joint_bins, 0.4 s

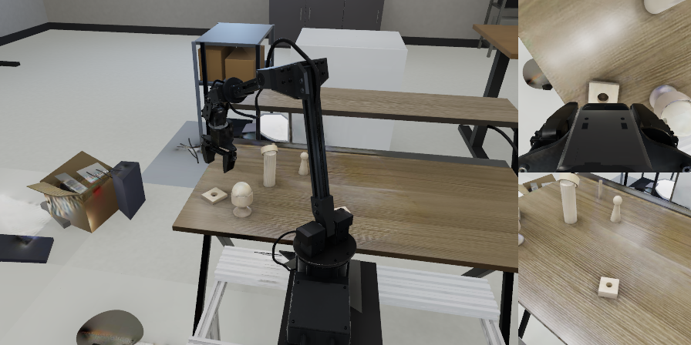R joints 45 13 10 1 63 74, 244 246 90, 2 3 -100, -50 -87 -4, 50. Camera -534 18 548, 84 15 -52, 17 -99 0

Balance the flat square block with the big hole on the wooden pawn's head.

132 138 136 128 110 140 255
